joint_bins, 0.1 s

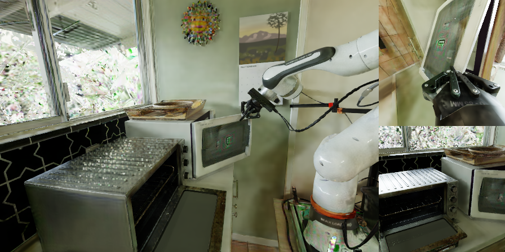R joints -22 -42 -31 -151 11 144 41, 329 -342 282, 63 -11 -77, 76 -14 64, 0. Camera 239 661 476, 37 -90 -22, -93 -37 -4

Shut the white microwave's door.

137 137 123 136 133 129 123 1
